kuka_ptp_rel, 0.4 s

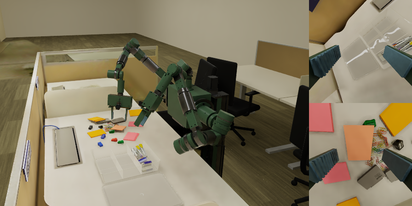R joints 45 75 -35 -96 130 62 4, 491 -176 76, 13 12 -98, 84 -54 5, 86. L joints -24 56 -39 -107 -89 125 -29, 536 378 279, 57 2 -82, -51 -78 -38, 86. Torso joints 509. Base. Head -18 46. Camera 904 1462 791, -35 -87 -34, -93 38 0

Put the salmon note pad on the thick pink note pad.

R: PTP_REL {A1 -2.25, A2 1.40, A3 0.12, A4 1.45, A5 -0.38, A6 -1.75, A7 0.39}
